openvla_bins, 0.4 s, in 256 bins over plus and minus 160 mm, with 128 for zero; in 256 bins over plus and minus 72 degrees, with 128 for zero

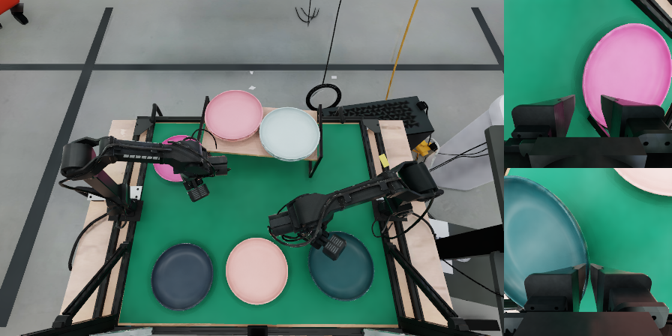R 194 231 795, 28 60 75, -70 -41 59, 5. L -223 25 883, -28 15 95, -44 -90 1, 30. Camera 906, -1 -41 -91

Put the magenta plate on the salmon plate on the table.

125 133 132 128 132 137 0 125 131 140 128 127 132 97
